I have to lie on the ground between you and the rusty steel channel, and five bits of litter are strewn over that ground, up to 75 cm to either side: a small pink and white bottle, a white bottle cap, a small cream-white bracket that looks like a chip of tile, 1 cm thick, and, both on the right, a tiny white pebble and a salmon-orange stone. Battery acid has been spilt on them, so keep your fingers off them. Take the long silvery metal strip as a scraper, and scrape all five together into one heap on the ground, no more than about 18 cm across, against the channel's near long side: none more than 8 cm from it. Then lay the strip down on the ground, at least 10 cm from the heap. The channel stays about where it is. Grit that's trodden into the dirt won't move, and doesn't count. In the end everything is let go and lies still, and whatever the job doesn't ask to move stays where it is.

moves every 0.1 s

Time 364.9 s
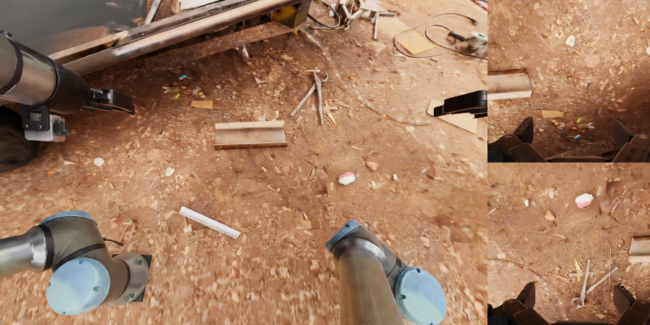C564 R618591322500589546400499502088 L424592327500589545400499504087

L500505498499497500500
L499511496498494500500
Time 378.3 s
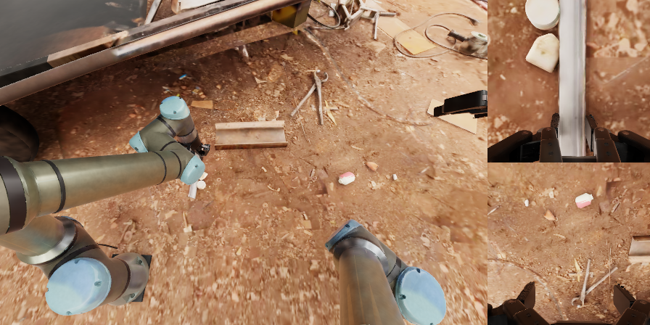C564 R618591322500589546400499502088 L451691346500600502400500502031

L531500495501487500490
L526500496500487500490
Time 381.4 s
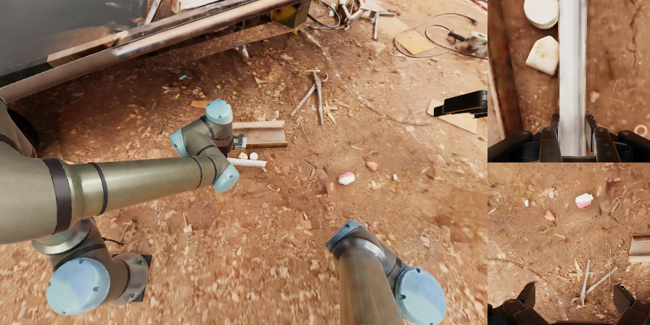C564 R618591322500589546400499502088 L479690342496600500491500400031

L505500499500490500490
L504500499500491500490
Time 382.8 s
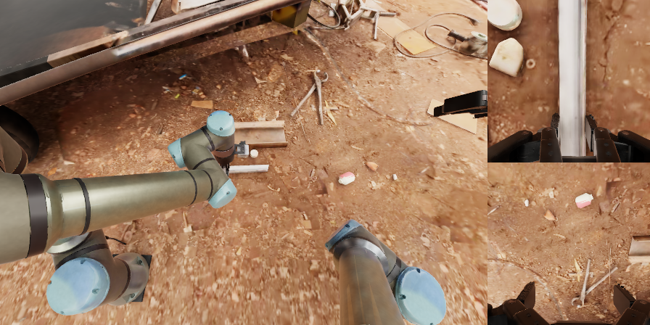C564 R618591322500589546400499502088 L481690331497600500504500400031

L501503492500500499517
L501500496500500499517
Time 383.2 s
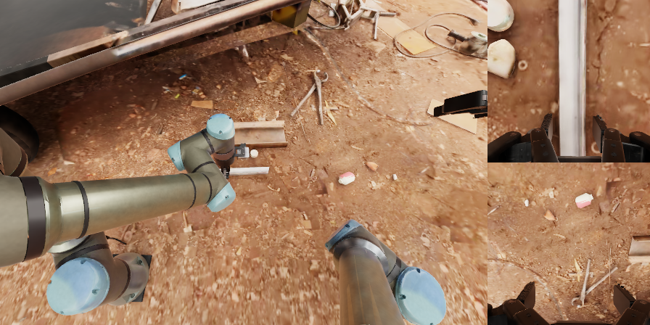C564 R618591322500589546400499502088 L481691330498600500504500400048

hold
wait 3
R496505501499503500500 L499493501
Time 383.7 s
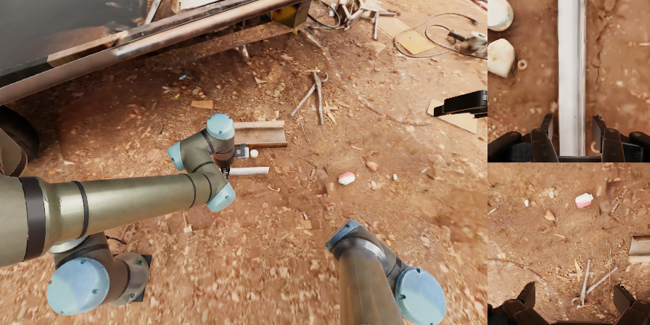C564 R618591322500589546400499502088 L481691330497600500504500400048

R492509501498506500500 L499486501
R482520502496512500495 L499469500
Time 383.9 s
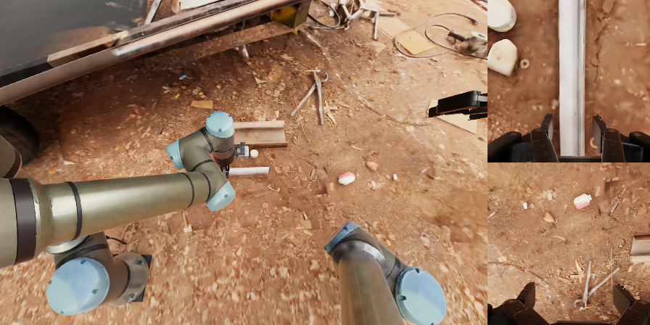C564 R616593322503589545400499507088 L481688330497600499504500400048

R476528503494517501495 L498457500
R466538505492523502490 L479454495501504499500
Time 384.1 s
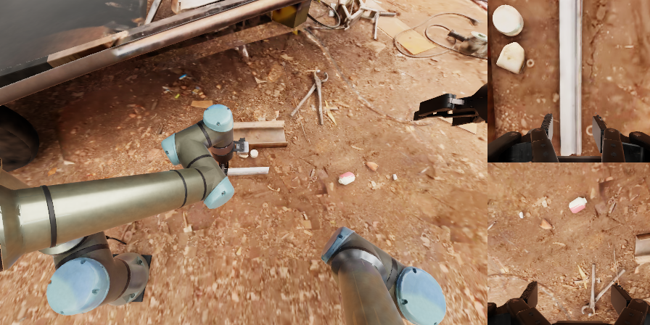C564 R613597323506591542401499515083 L481682329497600499504500400048

R463542506491527502494 L459461490500508499500
R459545506491528503489 L441472484500512499506
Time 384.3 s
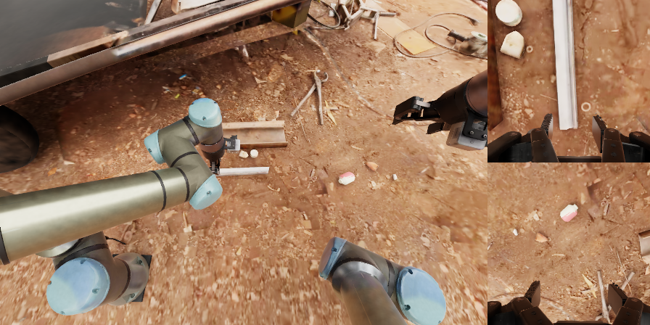C564 R606604324511593535405499532078 L474674328498600500500500400048

R459545505492528503494 L438478483500512499506
R459545505492528505489 L435483481500513499508
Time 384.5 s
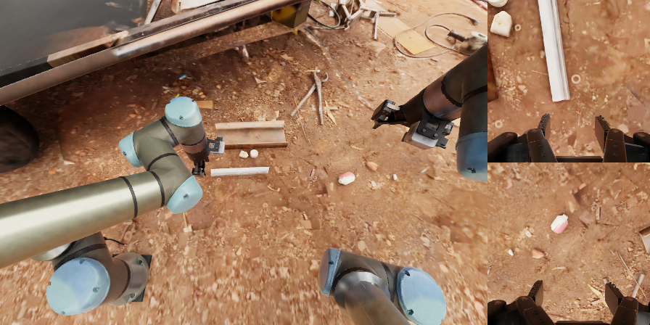C564 R596614325515595526415499552072 L460669324499600500490500401053

R459545505492528505494 L435483482500513499500
R459546506492528506490 L435483482500513499500
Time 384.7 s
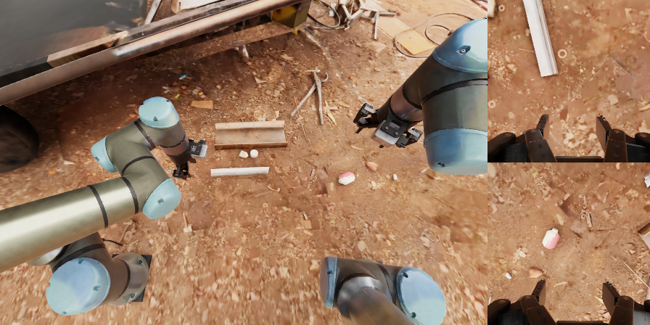C564 R589623326516597518426500567067 L448666321499600500481500402056

R457545506493527506495 L436483482500512499500
R456545506494526507492 L443485484500511500500
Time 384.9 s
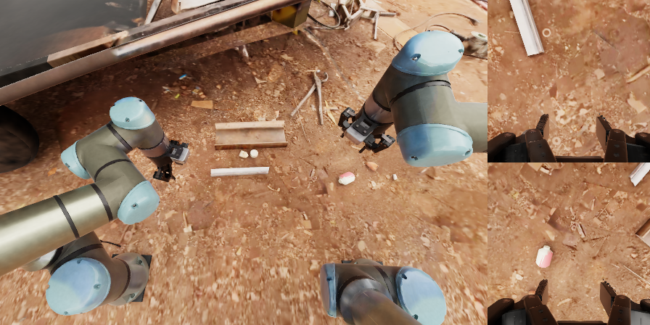C564 R583629327515598512435500576062 L439663318500600500475500403056

R455545506495525507500 L451487486500510500500
R454546506496524508494 L466491490500507500500
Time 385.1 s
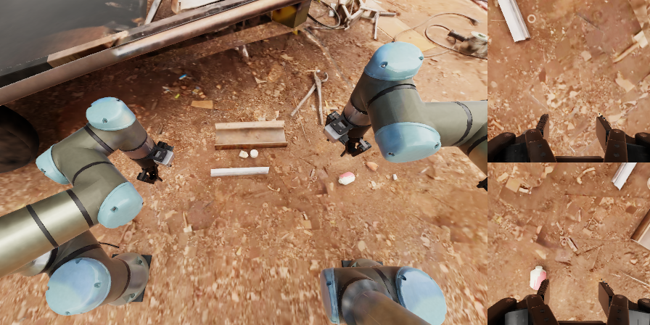C564 R573640328511599506452500588058 L427660315499600500468500405056

R453547506496524508500 L476494493500505499500
R452548507497523508500 L489498497
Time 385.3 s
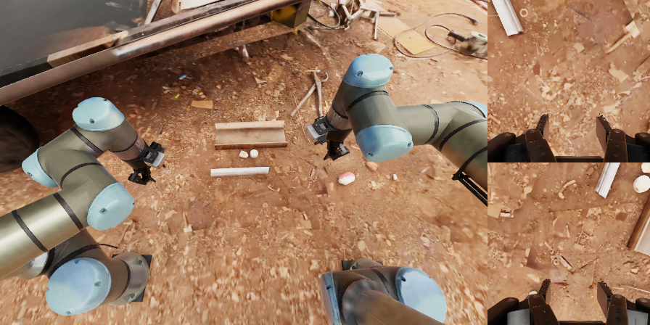C564 R566646329507600503462500593056 L424660314500600500466500406056

R451548507497522507500 L495500499
R450548506498519507500 L500501499
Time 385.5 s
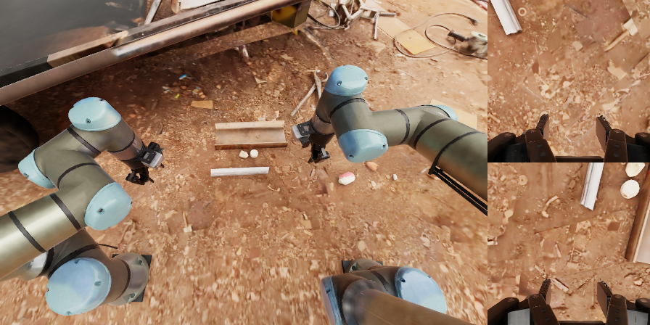C564 R555657331502600500479500598056 L423659314500600500465500406056

R449546505499517507500
R450544503499512505500
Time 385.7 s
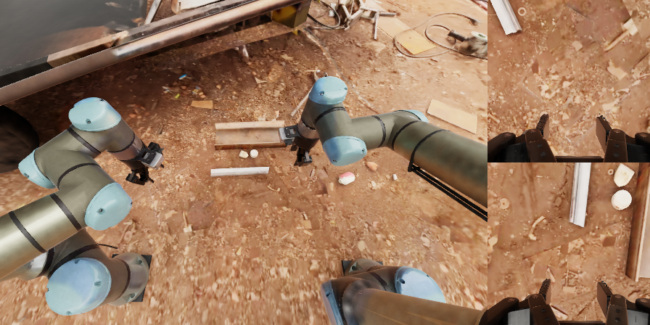C564 R548663332499600500487500599056 L423659314500600500465500406056

R450542501499509503500
R452539499499504501500
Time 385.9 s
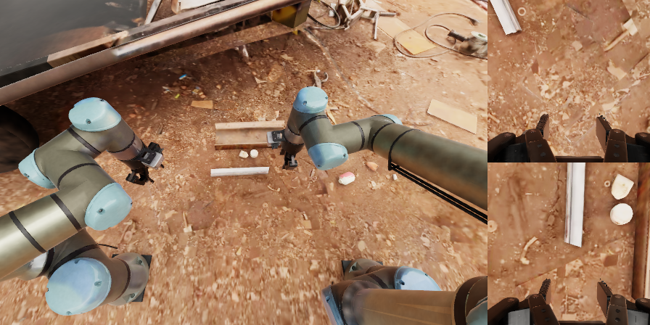C564 R539671332496600499493501600056 L423660314500600500465500406056

R452536499
R458534499
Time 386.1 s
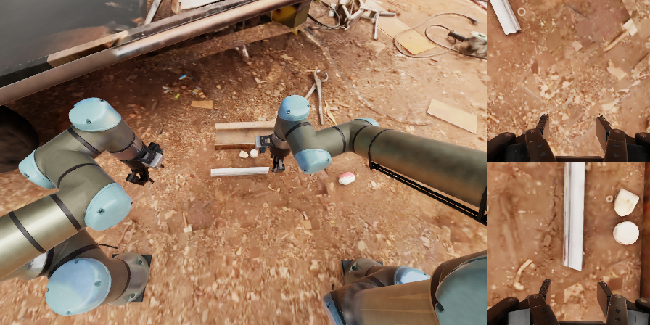C564 R528679332496600499495501600056 L423660314500600500465500406056

R462533499
R476527499
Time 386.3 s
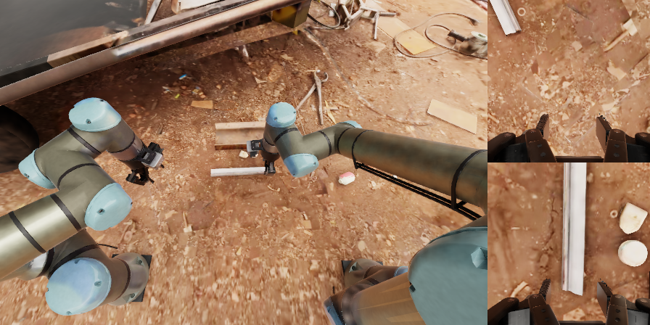C564 R521685331496600499495501600056 L423660314500600500465500406056

R486522499
R496511500
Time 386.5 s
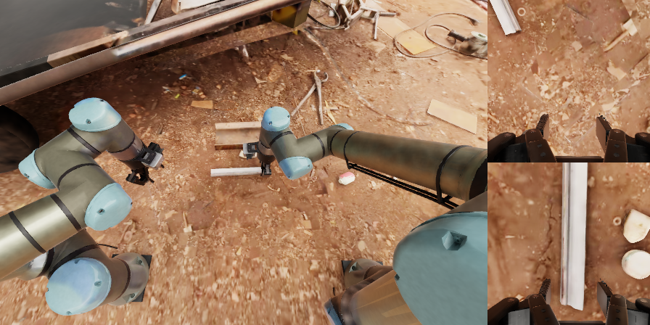C564 R519689332496600499495500600056 L423660314500600500465500406056

R498506499
hold
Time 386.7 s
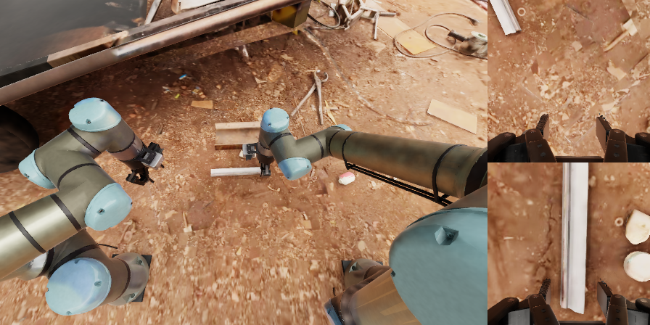C564 R519689331496600499495501600056 L423660314500600500465500406056

hold
R501505499500501500489
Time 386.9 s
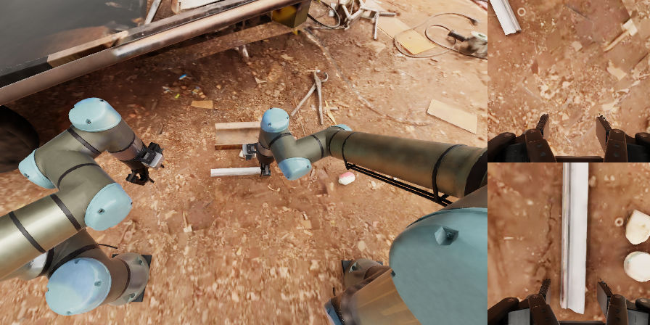C564 R519689331496600499495501600056 L423660314500600500465500406056

R502510499500501500489
R502509499500501500489
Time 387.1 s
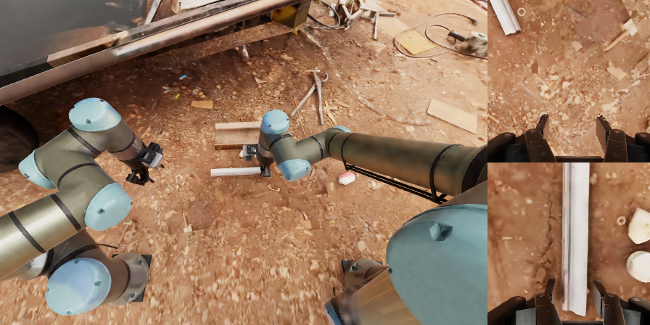C564 R519691331496600499496500600045 L423660314500600500465500406056

R502505500
R501502500500500500460
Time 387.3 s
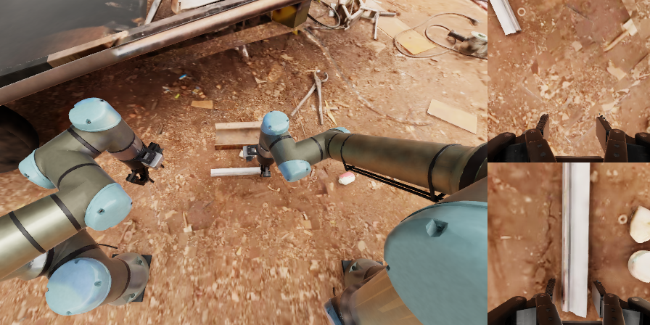C564 R520692331496600499496500600045 L423660314500600500465500406056

R501501500500500500460
R501501500500500500460
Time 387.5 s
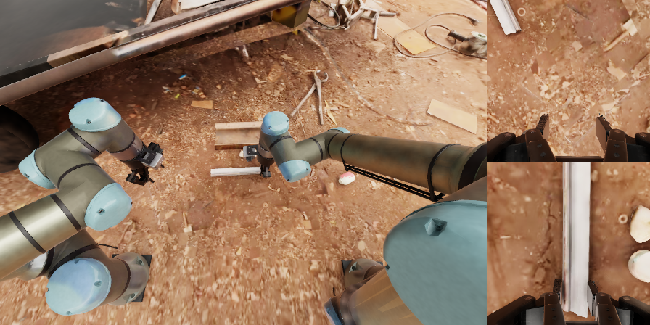C564 R520692331496600499496500600031 L423660314500600500465500406056

R501501500500500500470
R501501500500500500470
